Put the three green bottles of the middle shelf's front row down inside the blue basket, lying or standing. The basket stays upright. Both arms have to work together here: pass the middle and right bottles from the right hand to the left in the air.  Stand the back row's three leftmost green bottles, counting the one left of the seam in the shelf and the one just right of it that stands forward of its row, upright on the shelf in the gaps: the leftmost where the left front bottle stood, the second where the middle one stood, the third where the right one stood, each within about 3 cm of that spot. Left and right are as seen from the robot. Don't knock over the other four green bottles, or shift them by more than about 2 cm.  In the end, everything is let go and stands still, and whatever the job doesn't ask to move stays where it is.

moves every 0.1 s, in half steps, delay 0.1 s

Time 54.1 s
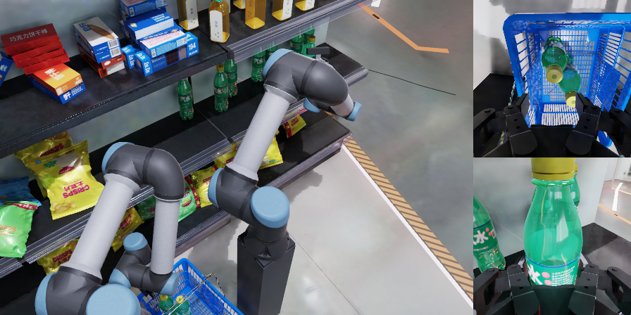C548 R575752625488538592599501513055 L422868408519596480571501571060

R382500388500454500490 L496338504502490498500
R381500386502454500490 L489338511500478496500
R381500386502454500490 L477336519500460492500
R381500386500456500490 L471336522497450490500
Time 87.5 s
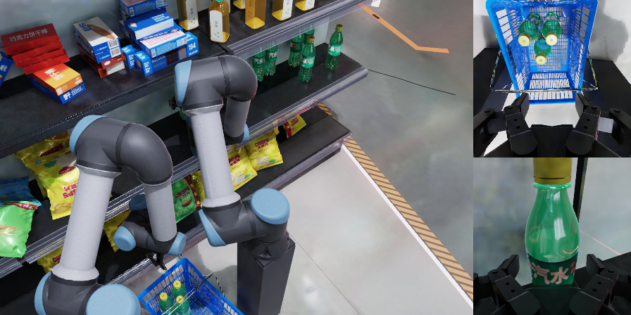C548 R442758570472537588595501530085 L436838421529591469572500569060

R498504508500500500460
R500500502500500500460
R500498502500500500460
R500486500500500500460
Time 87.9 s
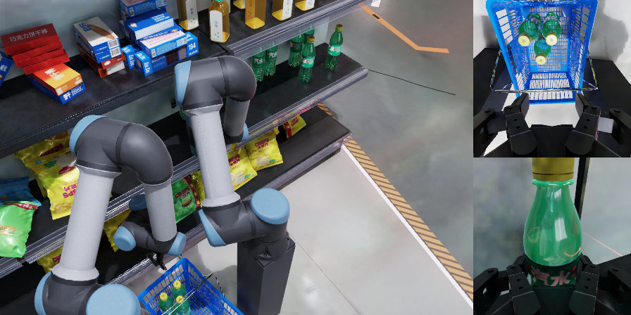C548 R442759571472537589595501530056 L436838421529591469572500569060

R500474500498500500460
R500466500500500500460
R500468500
R500480498
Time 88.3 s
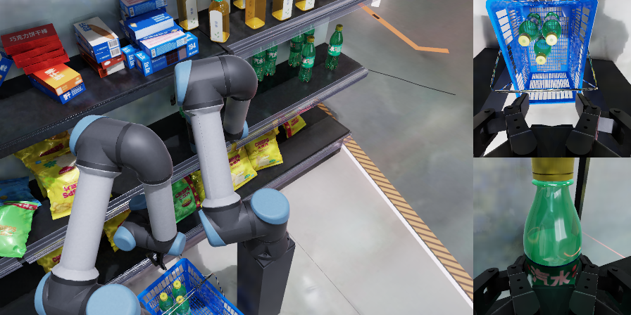C548 R442755572472538588595501530055 L436838421529591469572500569060

R500488498
R500496498
R502496498
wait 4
R512498501
R526500503
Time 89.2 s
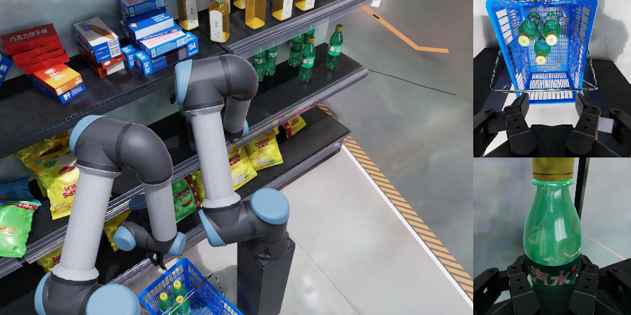C548 R442753571472537588595501530055 L436838421529591469572500569060

R563500508500506500490
R591500511500508500490
R627498517500512500490
R645498518500514500490
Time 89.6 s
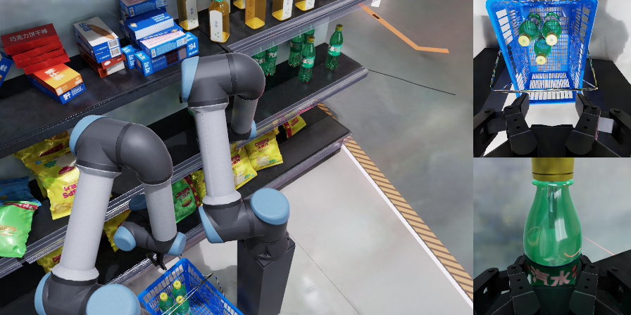C548 R454753573475537589596501527055 L436838421529591469572500569060

R659498521500516500490
R661500521500516500490
R661500521500514500490
R659498519500514500490
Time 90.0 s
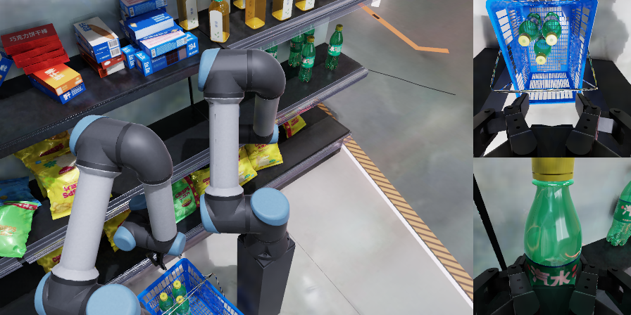C548 R482753577484537591598501517055 L436838421529591469572500569060

R655498519500514500490
R651498518500514500490
R631500517500512500490
R613502514500510500490
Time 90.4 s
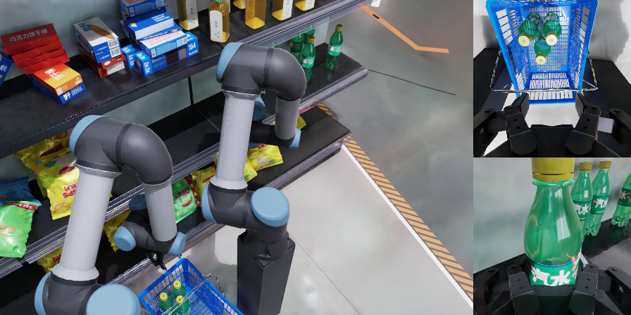C548 R510753580492538592600501508055 L436838421529591469572500569060

R583506511500508500490
R569512510500506500490
R536520506
R518526505
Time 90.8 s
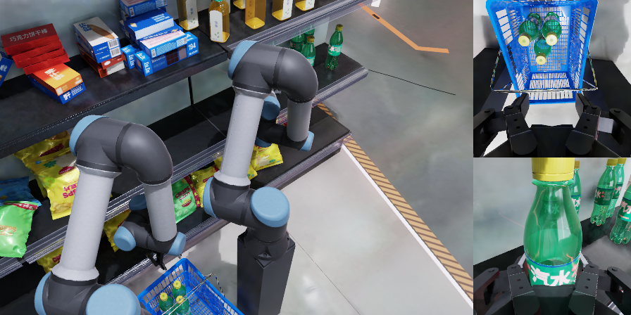C548 R525754582496537593600501504055 L436838421529591469572500569060

R502524502
R502520502
R500512502
R500508502
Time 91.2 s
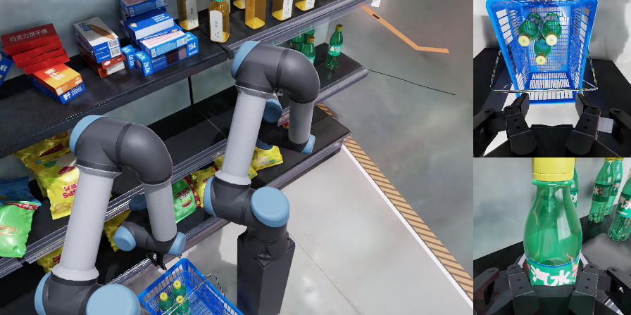C548 R526757582497537593600501503055 L436838421529591469572500569060

R500504502
R502504502
R502504502
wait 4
R500500500500500500530
R500500498500500500530
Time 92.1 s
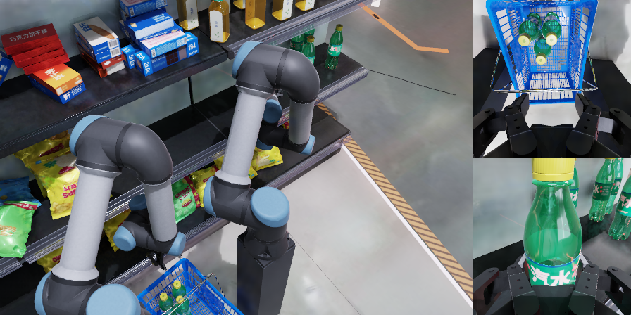C548 R526758582496537593600501503055 L436838421529591469572500569060

R500500496500500500530
R500500494500500500523
R499496484500500500511
R501490474
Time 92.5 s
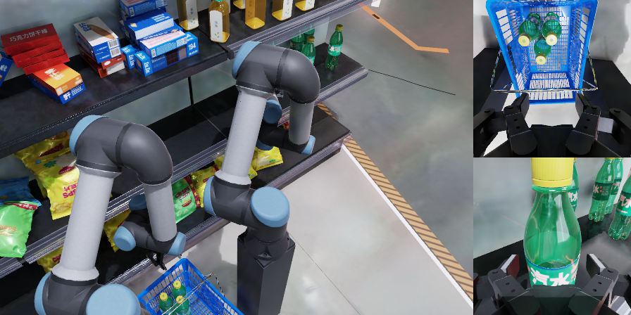C548 R526758581496537593600501504085 L436838421529591469572500569060

R501476446
R502466424
R503458406
R503456404
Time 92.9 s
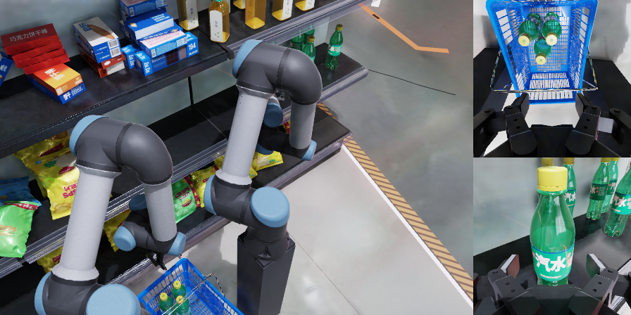C548 R527754572496538593600501504085 L436838421529591469572500569060

R503460416
R502468428
R501478454
R500484468
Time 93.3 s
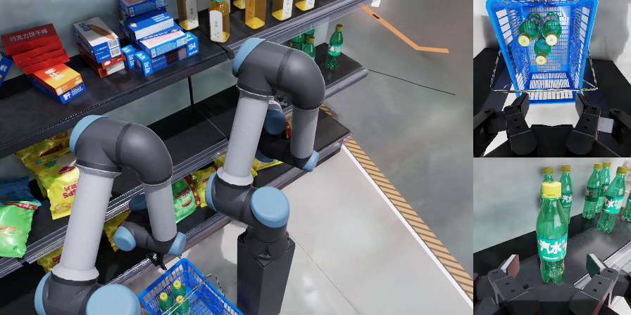C548 R527748557496537593600501504085 L436838421529591469572500569060

R499492486
R498496492
hold
hold
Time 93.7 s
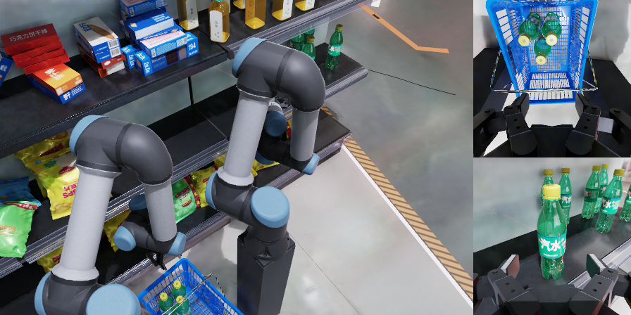C548 R527746555496537593600501504085 L436838421529591469572500569060

hold
hold
hold
hold
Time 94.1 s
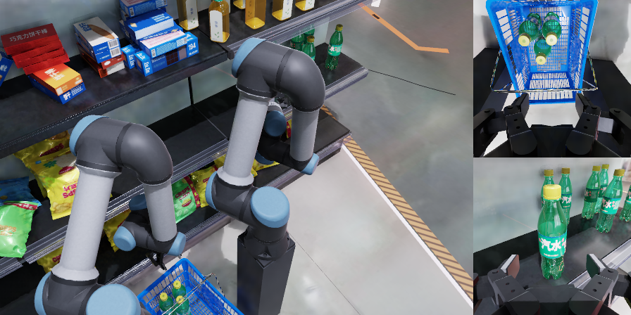C548 R527746555496537593600501504085 L436838421529591469572500569060

hold
hold
hold
hold
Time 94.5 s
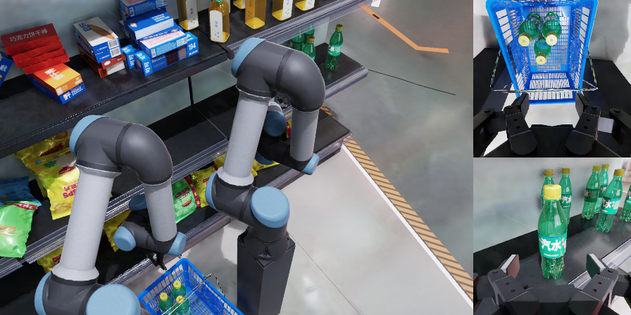C548 R527746554496537593600501504085 L436838421529591469572500569060

hold
hold
hold
hold
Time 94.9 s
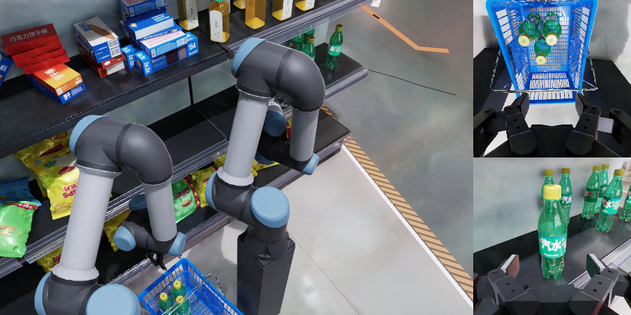C548 R527746554496537593600501504085 L436838421529591469572500569060

done
